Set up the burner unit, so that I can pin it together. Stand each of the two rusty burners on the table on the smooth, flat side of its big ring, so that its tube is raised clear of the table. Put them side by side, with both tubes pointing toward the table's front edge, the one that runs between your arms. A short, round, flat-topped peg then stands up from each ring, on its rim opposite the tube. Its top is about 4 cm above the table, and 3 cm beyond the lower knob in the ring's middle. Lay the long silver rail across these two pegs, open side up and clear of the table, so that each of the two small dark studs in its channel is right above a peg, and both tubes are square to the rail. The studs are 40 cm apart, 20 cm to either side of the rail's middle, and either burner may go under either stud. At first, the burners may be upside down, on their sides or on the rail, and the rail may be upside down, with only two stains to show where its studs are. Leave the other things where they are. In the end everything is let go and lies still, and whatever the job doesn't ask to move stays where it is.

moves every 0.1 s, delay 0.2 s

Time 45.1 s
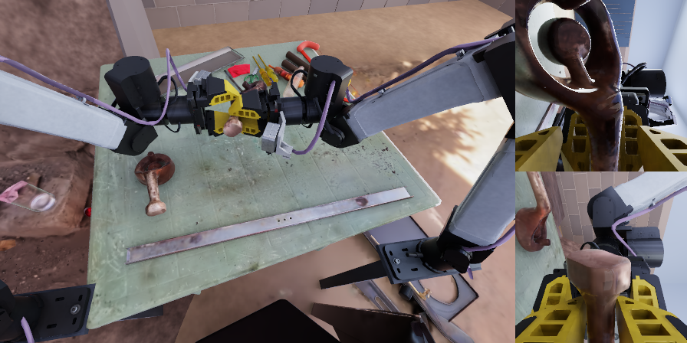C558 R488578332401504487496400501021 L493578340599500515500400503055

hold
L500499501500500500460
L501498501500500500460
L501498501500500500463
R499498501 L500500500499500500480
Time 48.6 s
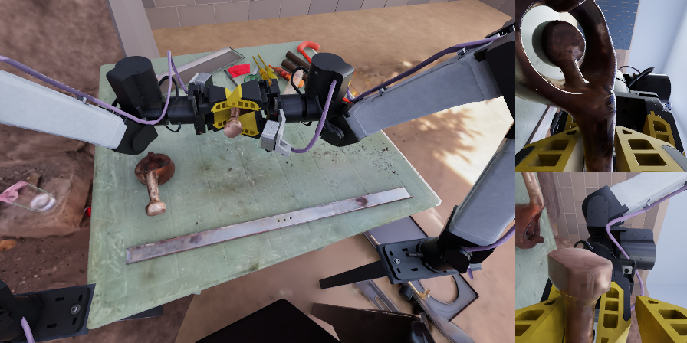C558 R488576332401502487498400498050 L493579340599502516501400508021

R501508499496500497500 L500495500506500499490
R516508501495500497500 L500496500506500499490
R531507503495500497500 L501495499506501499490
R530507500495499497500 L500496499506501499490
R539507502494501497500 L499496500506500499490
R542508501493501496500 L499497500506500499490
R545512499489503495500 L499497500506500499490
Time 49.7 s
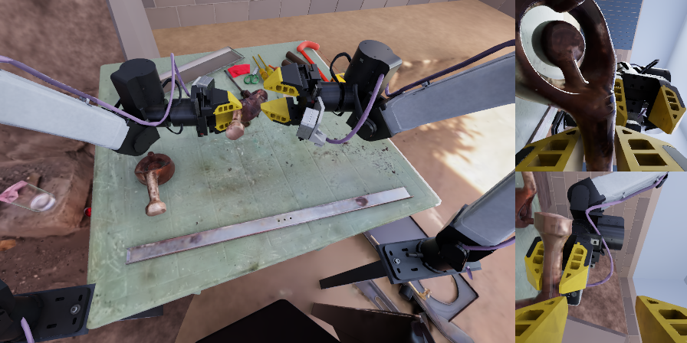C558 R505568336400497491503400492050 L494581340599504516502401510021

R525536497460512485500 L525501501507495511490
R520540500464511486500 L526498501508495511490
R520544501462512486500 L531496501508495513490
R522547501460514485500 L532496505509493515490
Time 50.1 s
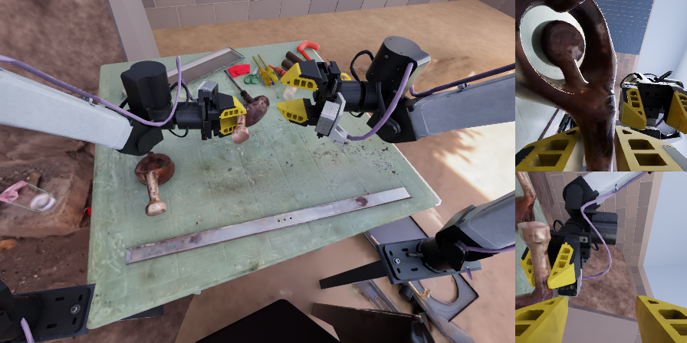C558 R513565335400499498501400507050 L498585340598512518510401513021

R520546500463512486500 L524491508509493511490
R522543500464513487500 L527493508509493513490
R523545500462514487500 L530500508507492515490
R521548499464513487500 L525499509507493513490
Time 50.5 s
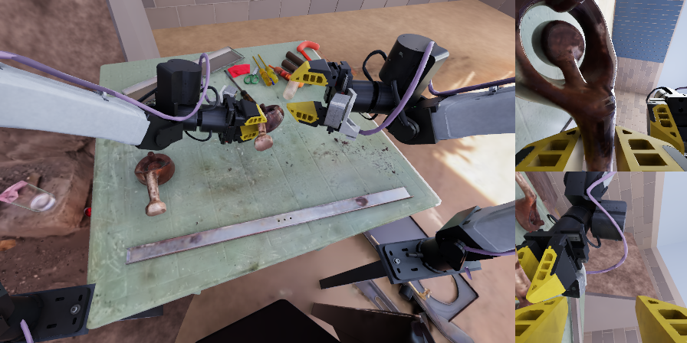C558 R517565335400503507498403523050 L508588339594528521525404514021

R522547498463514488500 L529504507506493514490
R524548499461515488500 L530510507505492517490
R522550498463513488500 L524507509505493514490
R524549498463514489500 L527506508505493515490
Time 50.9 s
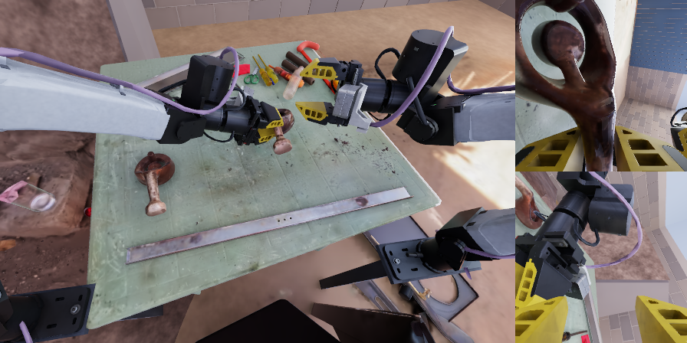C558 R521564336402508516499407538050 L518591339587542527539409516021

R525550497461515489500 L529506507504493517490
R522551496464513489500 L525502510505493513490
R524550496462515490500 L526505507504493514490
R526551496460517490500 L525511505503493517490
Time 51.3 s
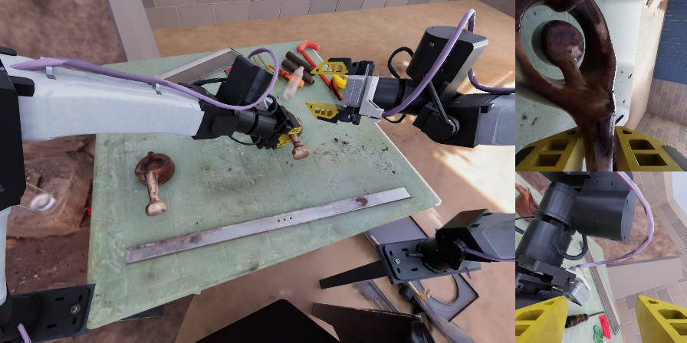C558 R526563337404513525502414552050 L528596340576557531553418520021

R523550496464514490500 L519507508503494513490
R517548495470510491500 L507502506503496508490
R511548495475506492500 L495499504502497505490
R509546495478505492500 L496492508503497501490
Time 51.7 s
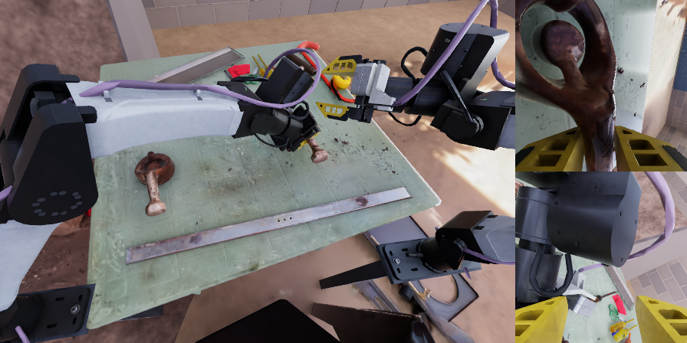C558 R531564337408519533507424564050 L538601339566567534564426521021

R508543495480504493500 L499486511505498498490
R508542495481504493500 L502484511505498497490
R507541494481503494500 L502484511505499496490
R507540494481503494500 L503483511505499496490
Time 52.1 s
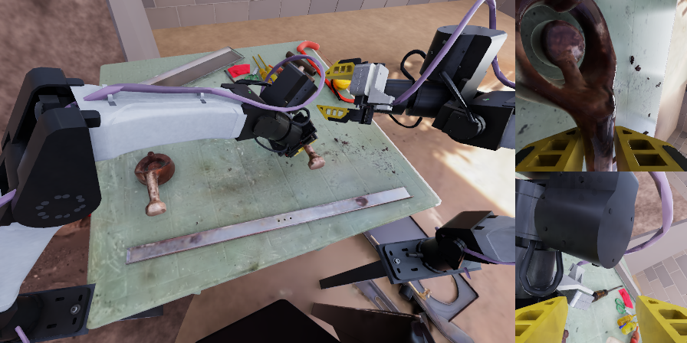C558 R532566337409522534507426567050 L536604337562571533568430524021

R507541494481503494500 L503483511505499496490
R507540494482503494500 L503483511505499496490
R507540494482503493500 L503483511505499496490
R507541494482503493500 L503483511505499496490
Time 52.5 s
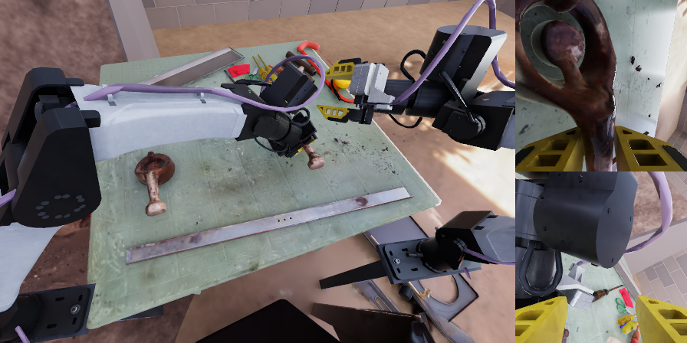C558 R532566337409522535508427568050 L536604337562571533568430524021

R507540494482503494500 L503483511505499496490
R507540494482503494500 L503484510505499496490
R507540494482503494500 L503486509505499497490
R507540494482503494500 L503489506504500497490
R507540494482502494500 L504489504504500497490
